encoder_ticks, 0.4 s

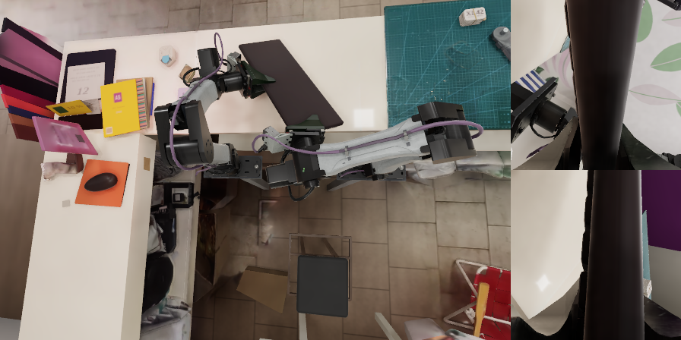R joints 101 79 52 -68 62 20, 109 -35 150, 88 14 -46, 48 -19 86, 21. L joints 6 81 33 -11 63 -54, 249 91 109, 32 -87 -39, 45 -22 86, 20. Camera -123 5 856, 13 16 -98, 3 -99 -16
3202,2950,2645,1277,2759,2280,21,2119,2972,2426,1917,2770,1435,20

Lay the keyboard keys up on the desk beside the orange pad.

3201,2937,2640,1285,2758,2283,61,2121,2976,2421,1893,2762,1444,0
